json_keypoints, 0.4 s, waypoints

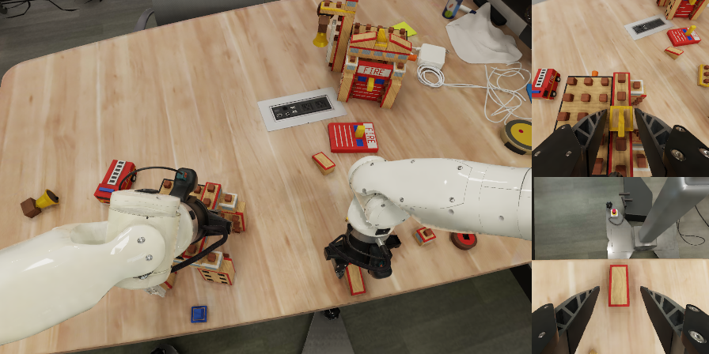R 314 -278 40, -26 2 -97, 6 100 0, 59. L 450 10 171, 46 -21 -86, -41 -91 0, 41. Camera 171 -46 744, 50 -12 -86, -24 -97 0
{"right": {"points": [344.6, -279.5, 156.4, 311.2, -317.3, 40.5, 316.1, -238.1, 40.4]}, "left": {"points": [394.5, 35.7, 273.9, 437.6, -17.7, 170.8, 462.9, 38.2, 170.7]}}

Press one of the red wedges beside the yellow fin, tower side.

{"right": {"points": [337.9, -277.8, 132.3, 304.2, -315.7, 16.6, 309.0, -236.8, 16.4]}, "left": {"points": [394.3, 35.9, 273.7, 437.3, -17.9, 170.7, 462.9, 38.6, 170.5]}}
